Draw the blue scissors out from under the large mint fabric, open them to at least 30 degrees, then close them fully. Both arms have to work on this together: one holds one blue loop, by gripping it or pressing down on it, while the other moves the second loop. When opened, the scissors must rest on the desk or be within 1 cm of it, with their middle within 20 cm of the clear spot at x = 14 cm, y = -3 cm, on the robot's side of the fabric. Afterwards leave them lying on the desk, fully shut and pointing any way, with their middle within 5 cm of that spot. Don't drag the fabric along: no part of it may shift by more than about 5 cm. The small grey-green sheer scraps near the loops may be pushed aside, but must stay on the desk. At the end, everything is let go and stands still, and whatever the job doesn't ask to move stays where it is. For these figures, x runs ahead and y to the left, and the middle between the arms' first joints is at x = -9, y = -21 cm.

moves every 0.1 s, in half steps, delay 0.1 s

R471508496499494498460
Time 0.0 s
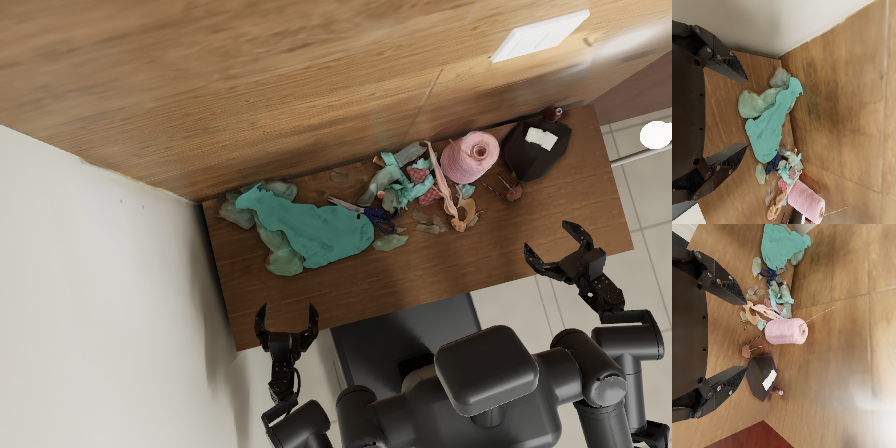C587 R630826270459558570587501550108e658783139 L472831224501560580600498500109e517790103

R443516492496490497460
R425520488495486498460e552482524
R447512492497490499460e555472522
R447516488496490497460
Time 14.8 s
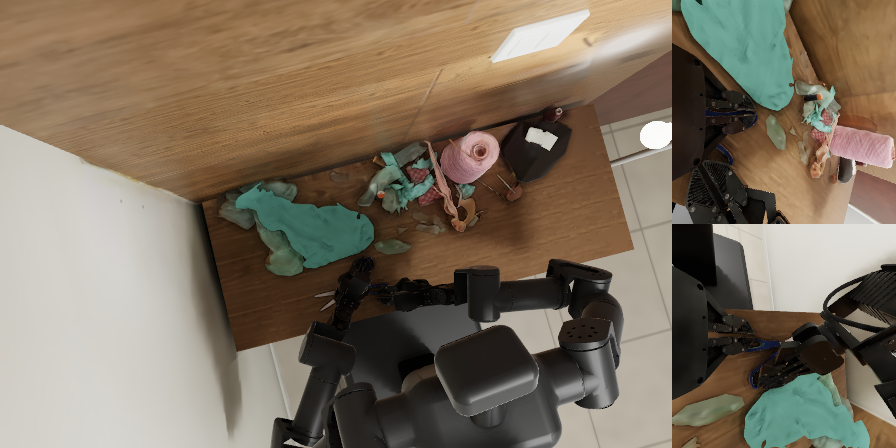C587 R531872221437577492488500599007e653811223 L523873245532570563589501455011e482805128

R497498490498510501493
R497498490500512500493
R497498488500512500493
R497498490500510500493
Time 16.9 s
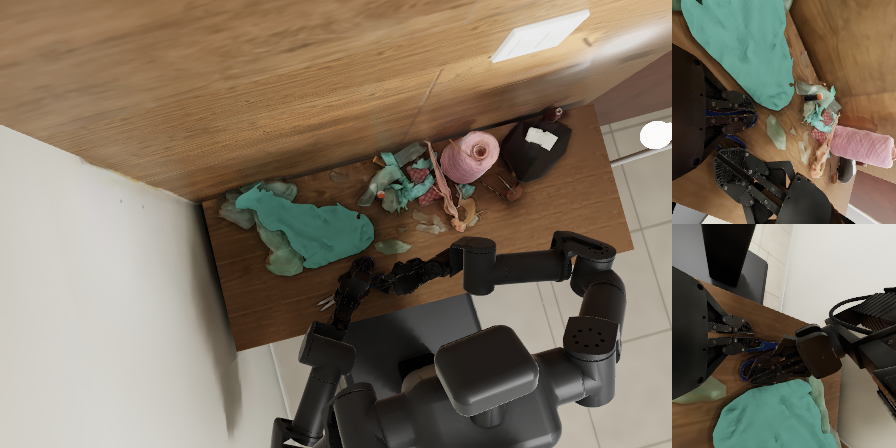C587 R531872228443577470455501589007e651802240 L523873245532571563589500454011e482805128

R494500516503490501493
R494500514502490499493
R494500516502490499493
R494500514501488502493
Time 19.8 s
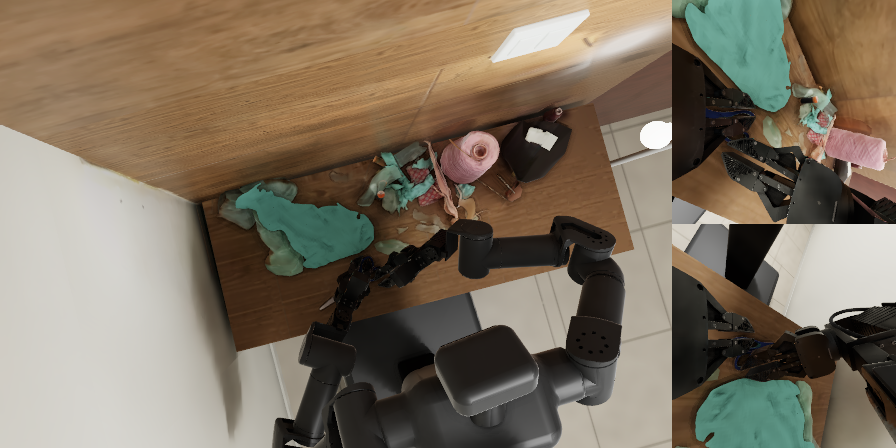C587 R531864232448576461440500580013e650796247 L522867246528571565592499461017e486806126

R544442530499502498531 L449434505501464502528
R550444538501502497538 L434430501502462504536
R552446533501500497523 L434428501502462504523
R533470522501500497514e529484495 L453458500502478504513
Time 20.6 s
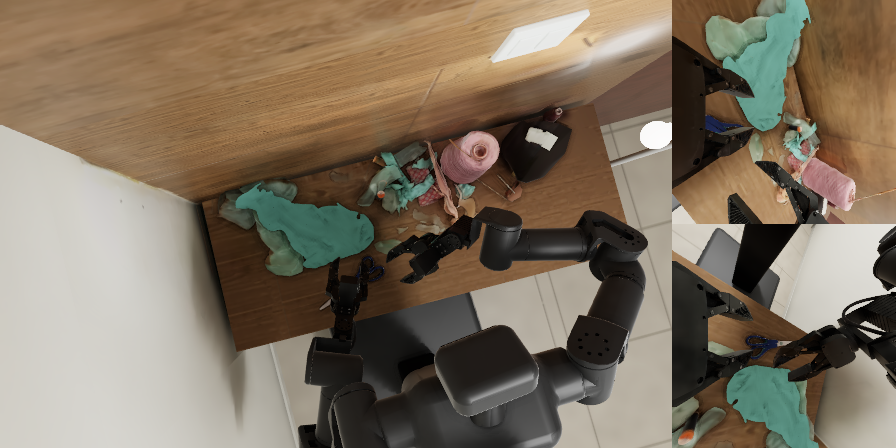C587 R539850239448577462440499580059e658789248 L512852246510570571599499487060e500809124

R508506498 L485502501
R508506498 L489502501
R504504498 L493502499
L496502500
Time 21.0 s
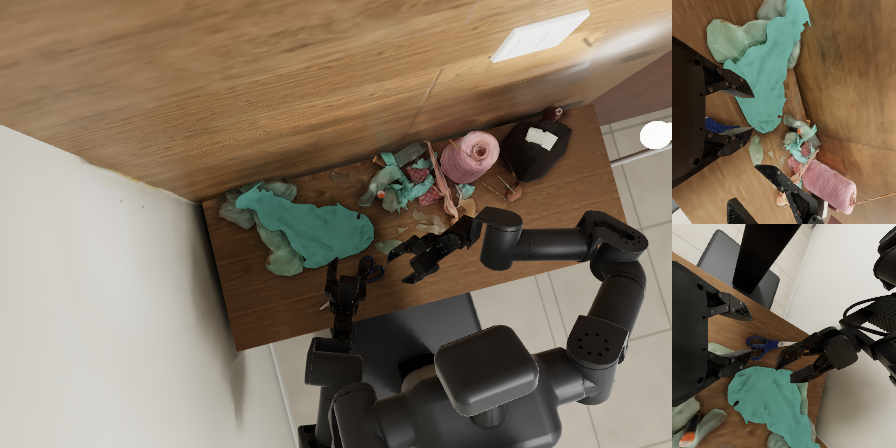C587 R540850239448577462440500580059e658789248 L511852246509570571599500488060e500809123

hold
hold
hold
hold
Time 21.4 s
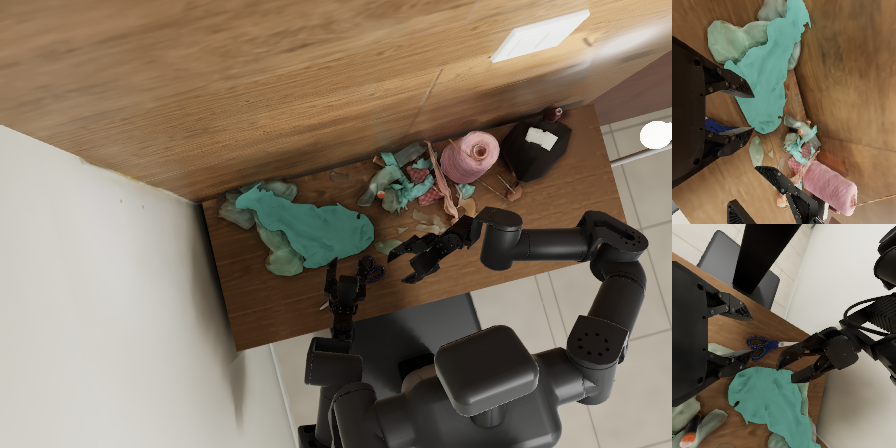C587 R540850239448577462441500580059e658789248 L510852246509570571599500488060e500809123

hold
hold
hold
hold
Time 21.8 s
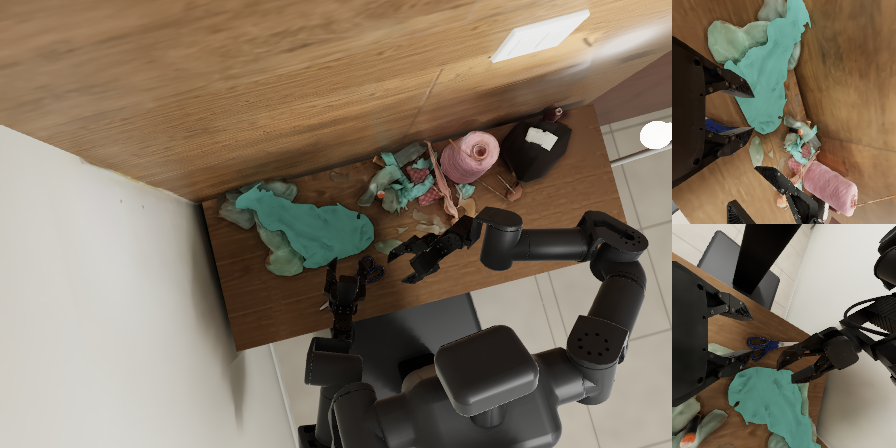C587 R540850239448577462441500580059e658789248 L510852246509570571599500488060e500809123

hold
hold
hold
hold
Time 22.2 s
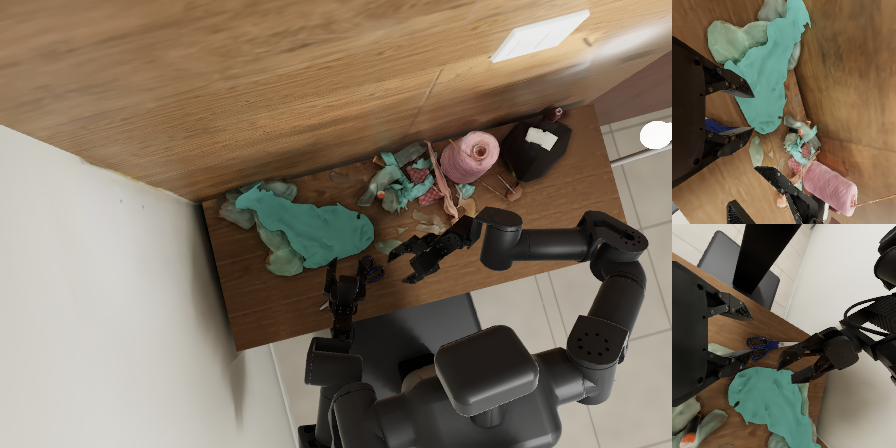C587 R540850239448577462441500580059e658789248 L510852246509570571599500488060e500809123

done
